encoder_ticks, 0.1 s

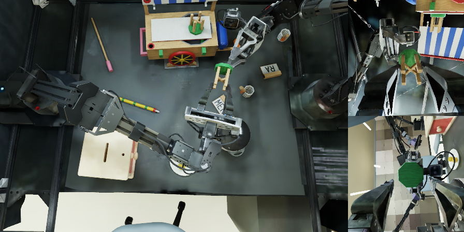R joints -49 11 41 88 94 -48, 56 -122 217, -73 68 4, -8 -3 -100, 59. L joints -24 52 -34 84 100 68, -13 -92 208, 97 -22 -5, 22 97 -6, 33. Camera -239 26 818, 22 1 -97, 2 -100 -1
1495,2177,2517,3047,3119,1502,59,1778,2637,1660,3000,3182,2824,33

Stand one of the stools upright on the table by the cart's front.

1506,2176,2517,3056,3112,1504,60,1778,2637,1660,3000,3182,2824,23
